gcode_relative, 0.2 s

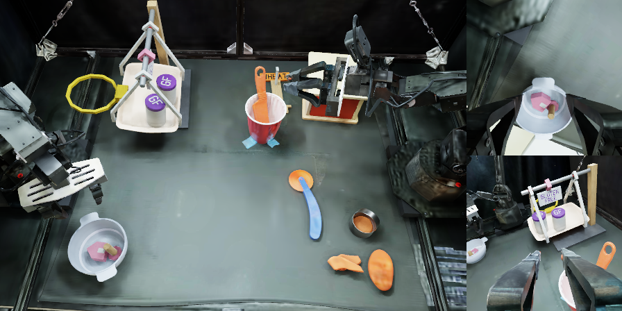R 89 -106 260, 25 96 -14, 94 -28 -20, 22. L -130 319 106, -1 0 -100, 47 -88 -1, 58. Camera -427 -3 812, 52 1 -85, 3 -100 0

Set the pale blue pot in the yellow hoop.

T1 G91 G1 X0.0 Y0.0 Z0.0 A0.0 B0.0 C0.0 S22.3
T2 G91 G1 X-0.1 Y-0.9 Z-9.5 A0.0 B0.0 C0.0 S58.0
